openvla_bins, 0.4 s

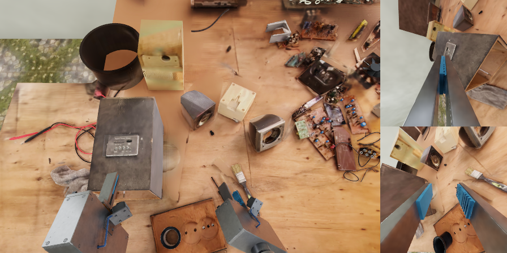R 104 172 605, -20 -42 88, 74 53 42, 39. L -159 110 477, -1 -60 80, 27 76 59, 0. Base. Camera 803, -1 -39 -92

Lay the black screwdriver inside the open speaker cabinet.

139 134 164 170 155 33 137 128 128 128 128 128 128 0 128 128 128
